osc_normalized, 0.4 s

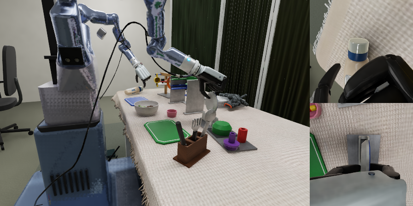R 509 -207 110, 0 0 -100, 99 -11 0, 3, tips -11 83 127, -9 112 133, -16 85 83, -34 84 78, -53 89 76. L 350 455 73, -22 37 -90, 51 -75 -43, 68, tips 20 52 129, 23 138 137, 23 85 77, 39 86 69, 57 92 62. Camera 102 -782 286, 27 92 -28, 96 -28 0

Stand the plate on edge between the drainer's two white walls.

[0.000, 0.000, 0.000, 0.000, 0.000, 0.000, 1.00, 0.000, 0.000, 0.000, 0.000, 0.000, 0.000, 0.000, 0.000, 0.000, 0.000, 0.000, 0.000, 0.000, 0.000, 0.000, 0.003, 0.040, -0.004, 0.030, -0.013, -0.023, -0.25, 0.000, 0.000, 0.000, 0.000, 0.000, 0.000, 0.000, 0.000, 0.000, 0.000, 0.000, 0.000, 0.000, 0.000, 0.000]
